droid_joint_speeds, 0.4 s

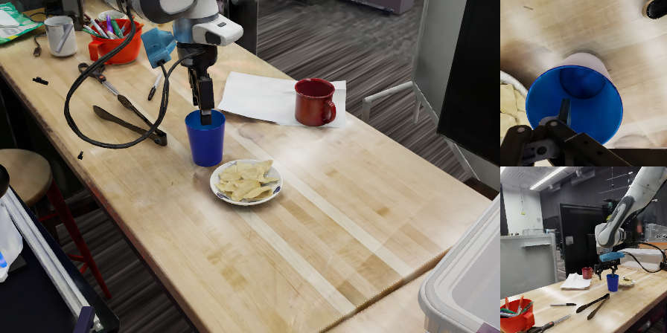R joints 12 1 -14 -142 -8 142 29, 462 -26 82, -4 -7 -100, 43 90 -8, 88. Camera -95 -855 690, 51 62 -60, 77 -64 0

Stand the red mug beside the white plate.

[0.00, -0.01, 0.00, 0.00, 0.00, 0.00, 0.00, 0.00]
